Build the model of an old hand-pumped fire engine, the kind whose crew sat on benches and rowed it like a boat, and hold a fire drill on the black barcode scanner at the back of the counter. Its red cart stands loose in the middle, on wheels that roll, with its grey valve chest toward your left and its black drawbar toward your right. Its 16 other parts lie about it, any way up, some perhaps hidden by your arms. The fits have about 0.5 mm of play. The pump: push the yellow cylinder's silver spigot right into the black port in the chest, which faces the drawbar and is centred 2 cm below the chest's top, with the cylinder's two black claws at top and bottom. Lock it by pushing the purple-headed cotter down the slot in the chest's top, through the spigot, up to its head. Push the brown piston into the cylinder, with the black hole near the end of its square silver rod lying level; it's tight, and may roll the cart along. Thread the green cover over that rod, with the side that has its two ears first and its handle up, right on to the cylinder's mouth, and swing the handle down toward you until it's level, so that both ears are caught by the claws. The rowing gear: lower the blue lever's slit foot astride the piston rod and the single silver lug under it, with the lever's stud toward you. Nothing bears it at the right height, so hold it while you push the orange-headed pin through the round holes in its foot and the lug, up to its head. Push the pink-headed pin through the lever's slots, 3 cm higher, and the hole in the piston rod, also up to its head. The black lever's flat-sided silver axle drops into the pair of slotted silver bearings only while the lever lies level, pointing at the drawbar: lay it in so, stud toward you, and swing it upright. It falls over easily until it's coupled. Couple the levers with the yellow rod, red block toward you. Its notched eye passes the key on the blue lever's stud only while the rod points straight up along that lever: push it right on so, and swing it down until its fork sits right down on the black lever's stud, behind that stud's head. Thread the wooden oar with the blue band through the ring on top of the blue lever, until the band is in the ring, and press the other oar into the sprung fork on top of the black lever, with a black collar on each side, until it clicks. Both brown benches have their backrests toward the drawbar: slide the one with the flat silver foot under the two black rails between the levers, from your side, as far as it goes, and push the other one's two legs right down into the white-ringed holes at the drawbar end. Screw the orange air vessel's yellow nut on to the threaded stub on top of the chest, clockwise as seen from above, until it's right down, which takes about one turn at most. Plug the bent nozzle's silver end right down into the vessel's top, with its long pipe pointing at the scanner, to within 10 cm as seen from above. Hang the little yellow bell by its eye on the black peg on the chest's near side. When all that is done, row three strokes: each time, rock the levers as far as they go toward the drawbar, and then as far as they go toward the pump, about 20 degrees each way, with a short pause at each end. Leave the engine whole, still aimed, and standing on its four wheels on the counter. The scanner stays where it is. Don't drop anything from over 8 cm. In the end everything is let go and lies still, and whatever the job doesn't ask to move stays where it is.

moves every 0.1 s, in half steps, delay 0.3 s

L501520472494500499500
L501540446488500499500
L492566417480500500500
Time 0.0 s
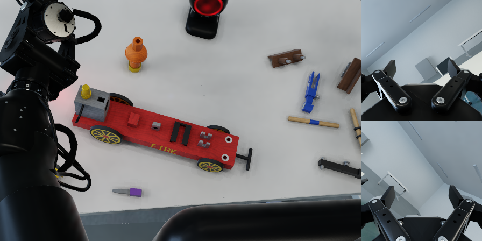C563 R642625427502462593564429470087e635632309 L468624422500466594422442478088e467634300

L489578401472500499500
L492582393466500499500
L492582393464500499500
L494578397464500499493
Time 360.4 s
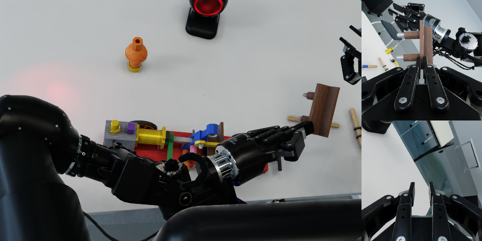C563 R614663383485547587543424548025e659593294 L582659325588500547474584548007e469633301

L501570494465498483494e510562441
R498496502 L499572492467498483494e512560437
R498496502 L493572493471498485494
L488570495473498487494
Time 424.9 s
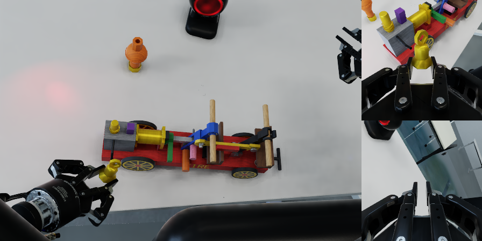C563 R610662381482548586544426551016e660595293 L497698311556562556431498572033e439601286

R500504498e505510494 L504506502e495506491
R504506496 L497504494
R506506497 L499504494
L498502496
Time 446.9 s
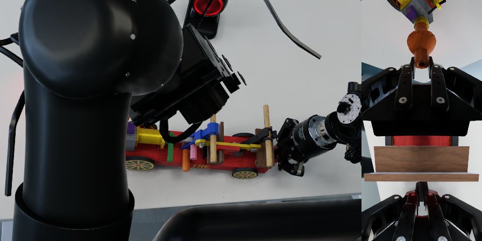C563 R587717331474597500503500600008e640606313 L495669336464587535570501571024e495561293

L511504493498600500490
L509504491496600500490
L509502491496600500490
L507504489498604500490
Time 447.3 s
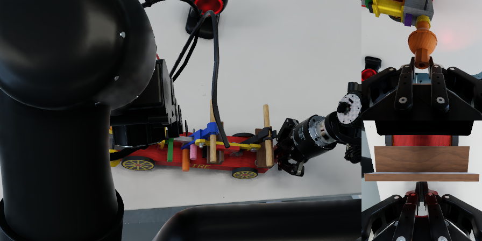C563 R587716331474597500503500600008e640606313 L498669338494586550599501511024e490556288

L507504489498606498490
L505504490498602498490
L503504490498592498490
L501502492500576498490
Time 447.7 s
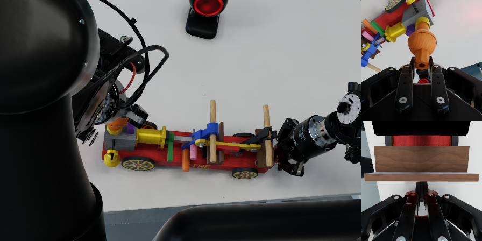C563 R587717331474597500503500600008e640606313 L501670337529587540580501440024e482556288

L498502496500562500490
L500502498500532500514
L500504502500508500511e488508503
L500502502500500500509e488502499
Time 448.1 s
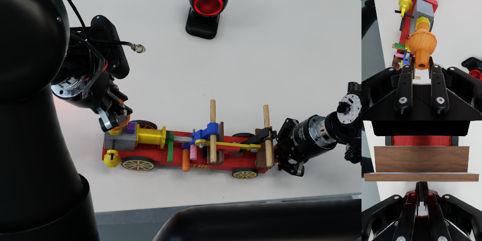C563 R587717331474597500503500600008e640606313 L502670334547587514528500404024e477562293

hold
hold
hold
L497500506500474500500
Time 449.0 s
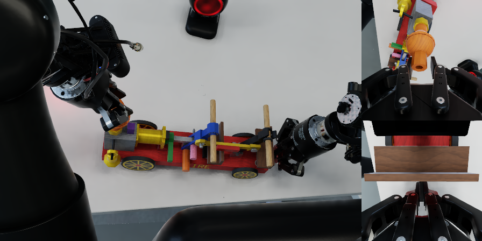C563 R587717331474597500503500600008e640606313 L501671336544587523546500411033e476561292

L493498493498396502500
L491500491498396502500
L491500493498392502500
L491502489498388502500
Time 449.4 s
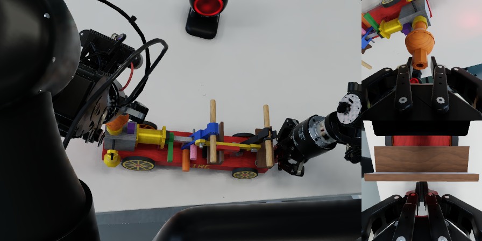C563 R587717331474597500503500600008e640606313 L498670338516587547595499469033e480557287

L493504487498392502500
L497506486498402500500e570524523
L503504492498428500500e567518512
L500498502502444502500
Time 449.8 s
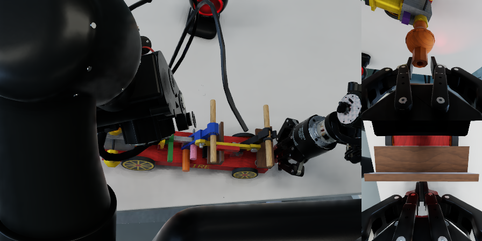C563 R587717331474597500503500600008e640606313 L495670337479587545590500543033e489558290

L500498504502470502466
L504502502500494500466e514502499
L502502498500502500476
L502502498500502500476
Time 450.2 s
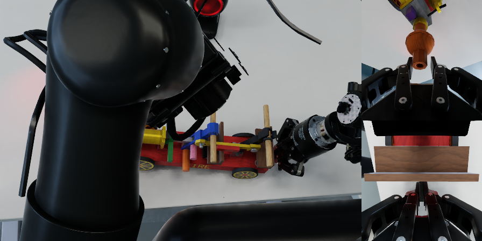C563 R587717331474597500503500600008e640606313 L494670335460587528558500581033e499562293

L502502498500502500476
L504502500500524500490
L506502503500546500490
L508504501498564500490
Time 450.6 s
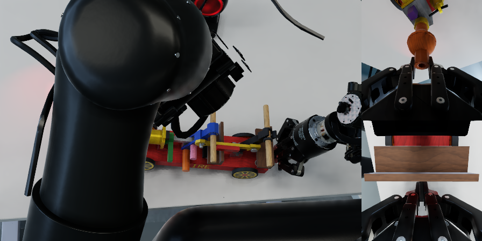C563 R587717331474597500503500600008e640606313 L495670335459587527555500583024e501562293

L510504501498574500490
L510504497496576498490
L511502495496574498490
L511502495498574498490
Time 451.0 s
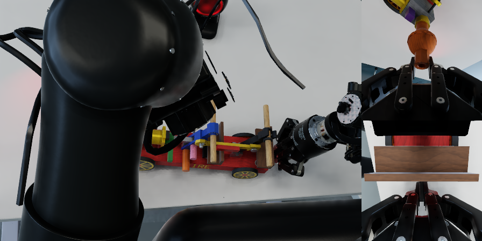C563 R587717331474597500503500600008e640606313 L496670337471586541582500557024e498559291

L509502493498574498490
L509502493498574500490e458498498
L509502493498574500490e462502502
L507504493498572498490
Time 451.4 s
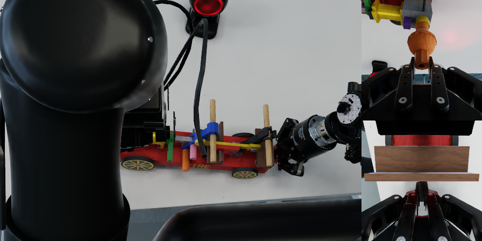C563 R587716331474597500503500600008e640606313 L498671338498587550600501503024e492556288

L505502494498572498490
L507502493498574498490
L505502494500574498490
L505502492500574498490
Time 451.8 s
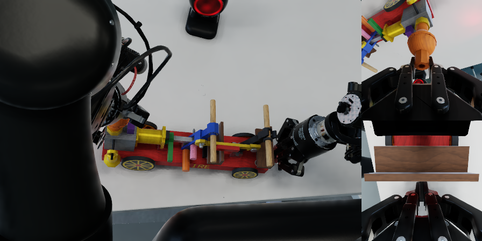C563 R587717331474597500503500600008e640606313 L500671337521587544589501455024e486556288

L505502492500574500490
L503502494500566500490
L503502494500558500490e464528517
L502502498500532500490e469518507
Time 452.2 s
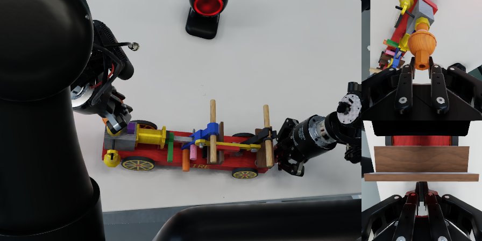C563 R587717331474597500503500600008e640606313 L501671335542587526551501414024e482560292

L500500504500506498490
hold
hold
hold
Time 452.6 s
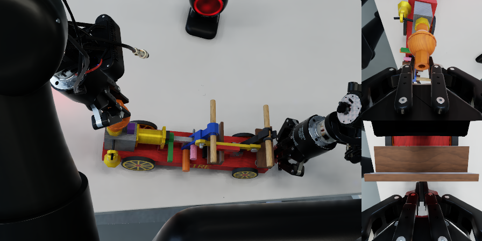C563 R587717331474597500503500600008e640606313 L502671334548587508514500401024e477565295

L502500500500500498514
L502500500500500498511
L500500500500500500508
hold
hold
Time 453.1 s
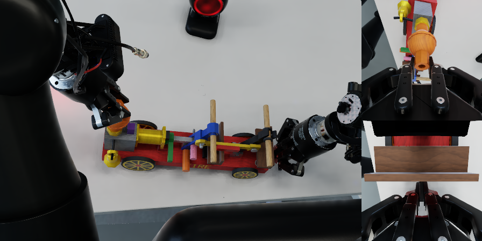C563 R587717331474597500503500600008e640606313 L502671334549587507515500401029e477565295

hold
L500500504500472500500
L497500508500446500500
L496498504498420500500
L493496505500404500500
L492496499498398500500
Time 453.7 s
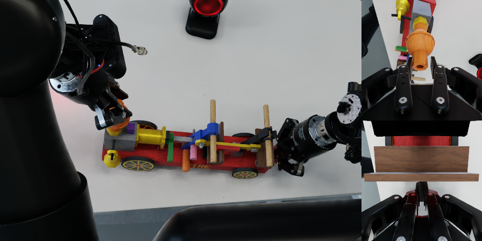C563 R587717331474597500503500600008e640606313 L502672335548587512523501403033e476564295

L492498497498396500500
L495500493498406502500
L495500491498414502500
L494500495500430502500
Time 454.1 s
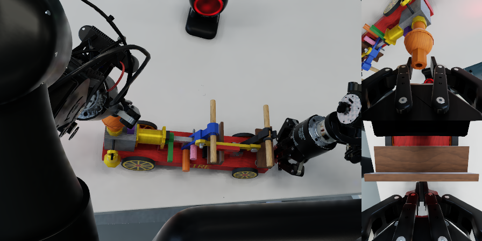C563 R587717331474597500503500600008e640606313 L499671338526586543586500449033e479558289

L496500496500444502500
L500502498500472500466
L504502500500496500466
L500502500500500500476
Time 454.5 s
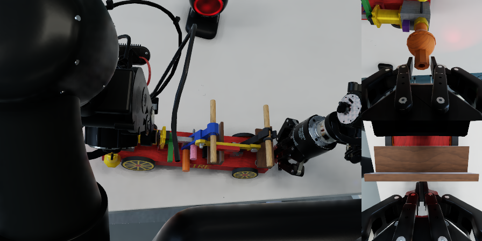C563 R587717331474597500503500600008e640606313 L497671337496587549600500507033e485557289

L500502500500500500476
L500502498500500500476
L502502498500522500490
L504504500500544500490
L506504497498560500490
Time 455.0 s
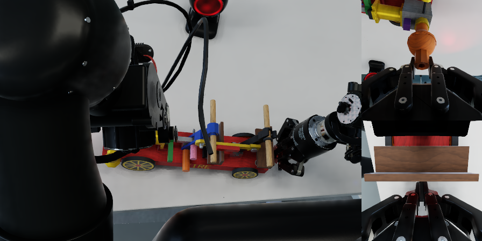C563 R587717331474597500503500600008e640606313 L497671337493587549599500515024e486557289

L507504495498568500490
L507504491496570500490
L505504492498570500490
L505504492498572498490
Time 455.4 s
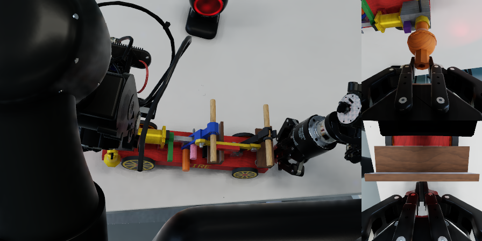C563 R587716331474597500502500600008e640606313 L499671338510586549598501478024e483557288

L505504492498572498490
L503504494500570500490
L503504492500570500490
L501504494498564500490
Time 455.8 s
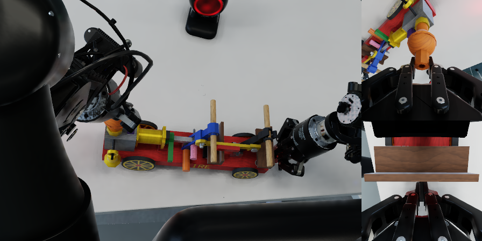C563 R587717331474597500503500600008e640606313 L501671336534587536572501430024e478558289

L501504494498556500490
L500502498500530498514
L500502500500508500511
L500502498500500500508
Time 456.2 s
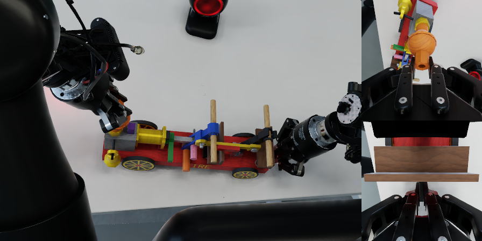C563 R587717331474597500503500600008e640606313 L502672335547587515530500405024e476563293

hold
hold
hold
L500502502500474500500
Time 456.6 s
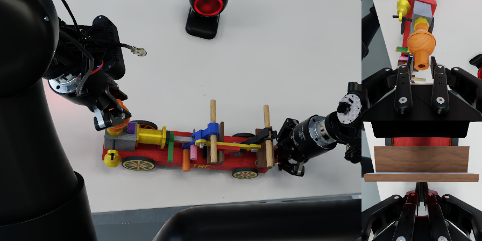C563 R587717331474597500503500600008e640606313 L502672335548587512522501403033e475564294

L497500506500446500500
L493498505498420500500
L493496507500404500500e503468468
L492496501500398500500
L492496497498396500500
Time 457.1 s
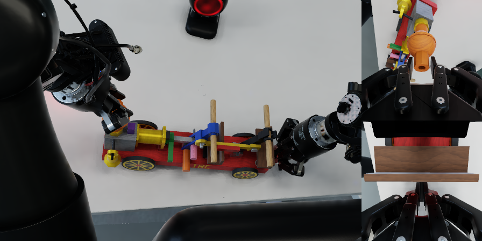C563 R587717331474597500503500600008e640606313 L501673336543587525549500413033e476562292

L491500493498404502500
L493500493498412502500
L495502493498432502500
L496502498500444500500
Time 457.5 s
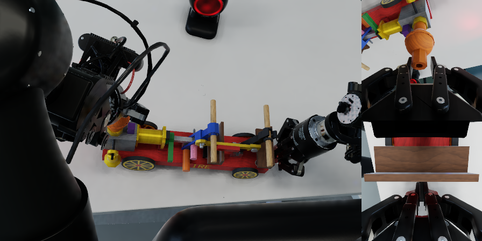C563 R587717331474597500503500600008e640606313 L498672338514587548596500472033e478558289

L498502498500470500466
L502502498500494502466e516500502
L500502500500500502476e512498499
L498502500498500500476
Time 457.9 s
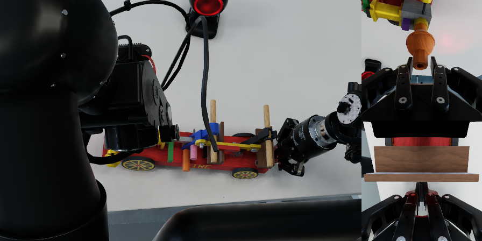C563 R587717331474597500503500600008e640606313 L497672337491587549598500519033e484559291

L498502498498500500476
L502502498500524500490
L506502499500548500490
L509504495498564500490
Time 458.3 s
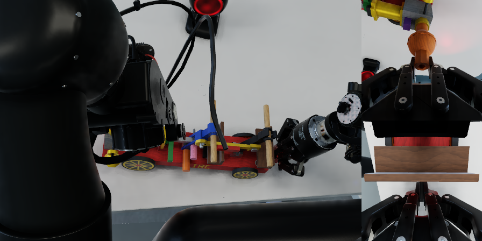C563 R587717331474597500503500600008e640606313 L497672337489587548598500522024e486559291

L500500500500500500490
L500500500500500500490
L506502501500520502490
L500498498500508500490
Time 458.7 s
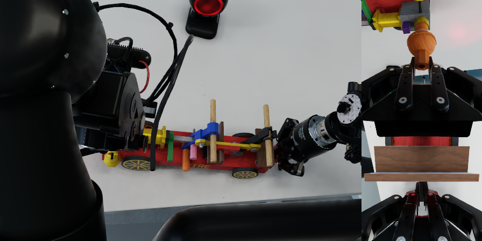C563 R587717331474597500503500600008e640606313 L498672338502587550600500495023e483558289

L500496496
L500496498
L500498500
hold
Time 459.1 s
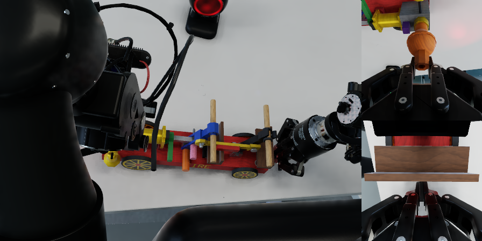C563 R587717331474597500503500600008e640606313 L498672338504586550600501490023e483558289

hold
R500500500500500500514 L500498502500500500514
R500500500500500500513 L500498502500500500509
R500500500500500500510 L500498502500500500507
hold
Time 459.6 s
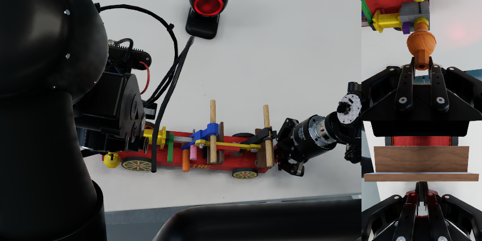C563 R587717331474597501503500600009e640606313 L498672337504587550600501490023e483558289

hold
hold
hold
hold
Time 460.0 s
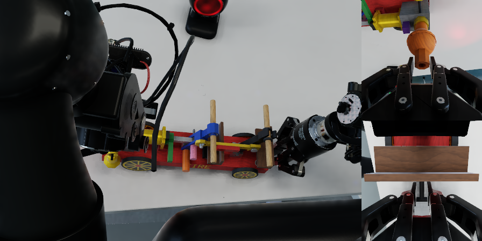C563 R587717331474597501503500600019e641606313 L498672338504587550599502490031e483557288

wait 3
R504480500 L501480492
R508460501 L500460484
R520456506 L495452489502498498500
R527462509502506500500 L488456499504494496500
R551474511502518496500 L481464512507488493500
R569480513503528494500 L476468522509484491500
R591490517505544492500 L467476535513476485500
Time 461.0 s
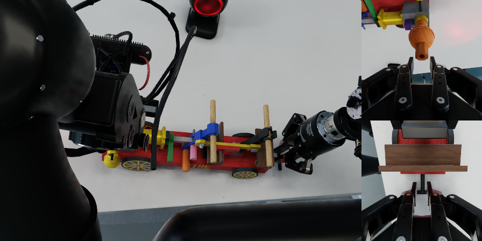C563 R589710331474597500503501600019e643602311 L498665336504587550600500491031e481553282

R603494520507554493500 L459480546518468480500
R607498514507562495500 L451492552521460470500
R605498514508566497500 L445498555524454462500
R603500512510568497506e535492451 L439506552524452458500
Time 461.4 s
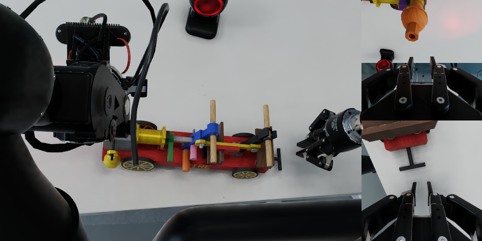C563 R604707334479597509527497596019e651598304 L492658341504582558600492505031e474552278

R601500512512568499506e528492454 L441510553526454456500
R597498511514566501507 L441516553525456452500
R597500511516568504500 L439520552523460452500
R598500509517568508505 L437526548520466460500
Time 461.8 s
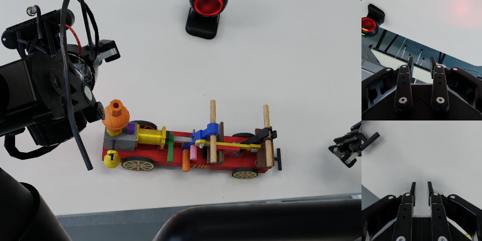C563 R625707338489597523568490573022e660597293 L481656354503567574588462530031e461560280

R602500508519566508500 L442534541515472465500
R608500510519562510500 L453540532511480473500
R606500510521560512500 L459542526508486481500
R608500510521554510500 L477530510501494490500e500522516
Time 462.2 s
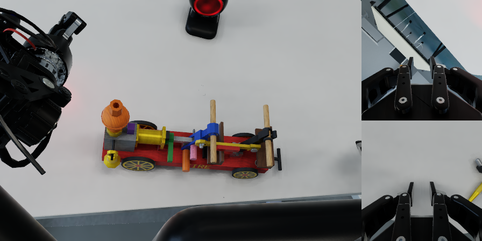C563 R643707341499592538594488531029e664597285 L471658366503552586562432539031e448574283

R606502508519548512500 L490518497e509500511
R591510513513536509500 L504502500
R579518516510526505500 L506498503
R544532518506512503500
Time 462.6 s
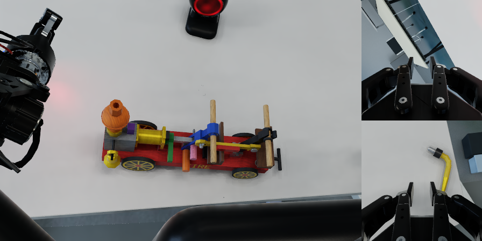C563 R664706344509586550599496489030e666598281 L464663370501548588549423541031e444582285

R520542518
R501530510
R496512504
R498502502
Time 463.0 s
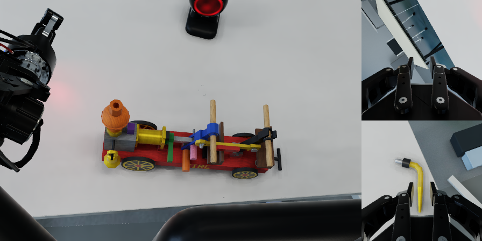C563 R678710348515583554596501473030e666602282 L464663370502547588550423541031e445581286

hold
hold
hold
hold
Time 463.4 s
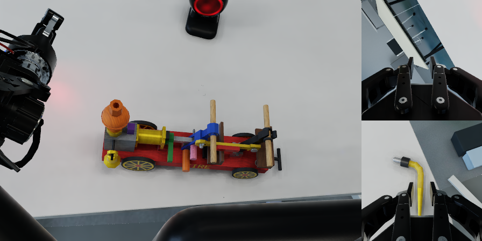C563 R678713348514583554596501473030e665604284 L465663370502548588550423541031e445581286

R501512510
R504526518
R502532518
R500532516
R501524512
R499518508
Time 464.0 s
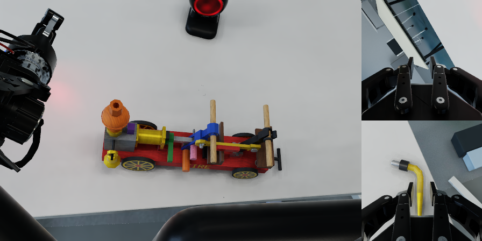C563 R679715351514583554596501473030e664607286 L465663370502548588550423541031e445581286

R500510502500500500469
R498504500500500500469
R500500500500500500482
R500500500500500500489
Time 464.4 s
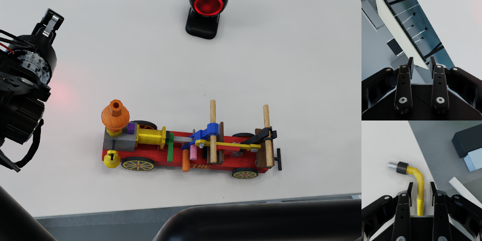C563 R679720354514583554596501473024e662612289 L465663370502548588550423541031e445581286

R500500500500500500489
R500500500500500500489
R500490500
R500478500
R502462502
R504450502
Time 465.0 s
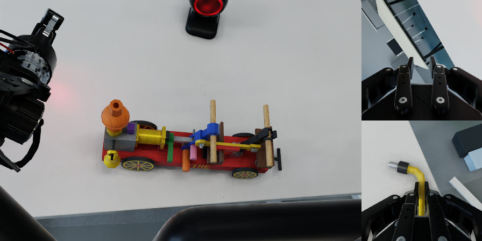C563 R679720353514583554596501473011e662611289 L465663370502548588550423541031e445581286

R506466505
R506484505
R504496500
R504498500
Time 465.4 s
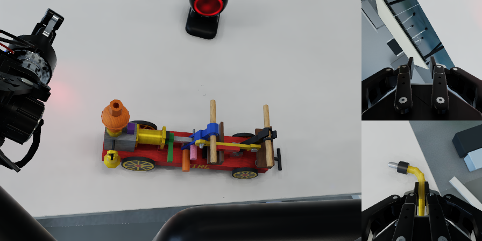C563 R678714353514583554596501473011e664607287 L465663370502548588550423541031e445581286

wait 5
R492476499498496500490
R482454498498492500490
R456438502500484500490
R434434498498474498490
R422430499498466498490
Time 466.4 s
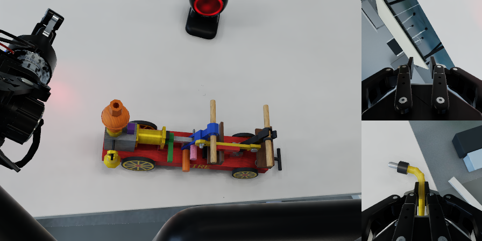C563 R678711353513584553597500475011e665604285 L465663370502548588550423541031e445581286

R422426501500464498490
R424426501502462496490
R424428501502460496490
R424432499502458498490
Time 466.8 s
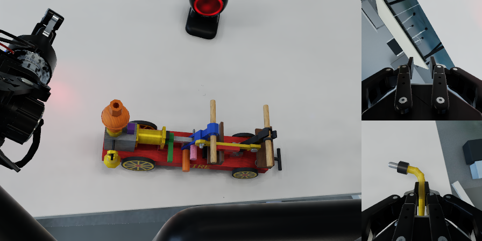C563 R666700352505585552600498493011e666596279 L465663370502548588550423541031e445581286

R424432501504456498490
R428434499506454497490
R428434499508454497490
R430438499510454499490
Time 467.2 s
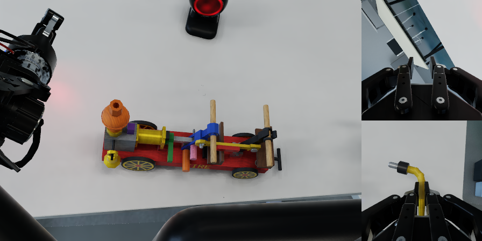C563 R648685351490585551596495527011e668591271 L465663370502548588550423541031e445581286

R428438499510452499490
R430440497512452497490
R428440497514452499490
R430440497516452500490
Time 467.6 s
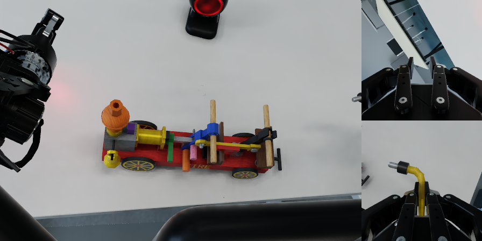C563 R633673350474583549581491558011e668589266 L465663370502548588550423541031e445581286

R430440499518450500490
R430442497520450500490
R430444497522452500490
R426448497524454502490
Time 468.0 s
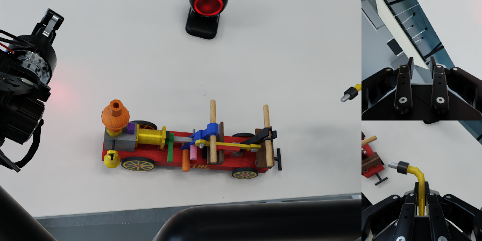C563 R619661348458579545555483582011e668589265 L465663370502548588550423541031e445581286

R422452497526452502490
R420460494526452502490
R418464494528454503490
R416472492530456503490
